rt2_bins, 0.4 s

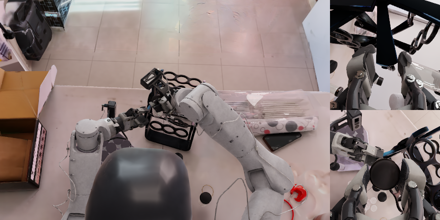R 531 -15 394, 45 54 -71, 77 -64 0, 47. L 537 33 271, 56 -77 -31, 37 -10 92, 32. Camera 18 -44 1241, 49 0 -87, 3 -100 2

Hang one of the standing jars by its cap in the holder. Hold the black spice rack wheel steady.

0 135 129 126 128 128 128 188 128 128 128 128 128 128 222
